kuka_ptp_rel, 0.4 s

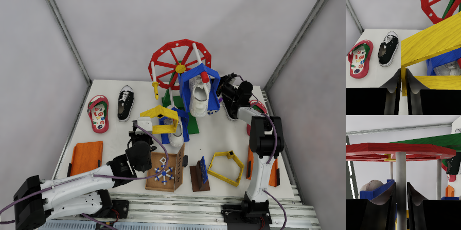R joints 2 127 86 52 -50 106, 550 -129 252, 59 80 12, -4 17 -98, 14. L joints -60 60 37 21 -70 4, 273 157 270, 99 17 -2, 17 -98 -9, 5. Camera -127 33 931, 57 0 -82, 3 -100 3

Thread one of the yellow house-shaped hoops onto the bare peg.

R: GRIP(0.0)
L: PTP_REL {A1 -0.04, A2 0.16, A3 -0.31, A4 1.46, A5 -0.01, A6 0.75}
L: GRIP(0.0)
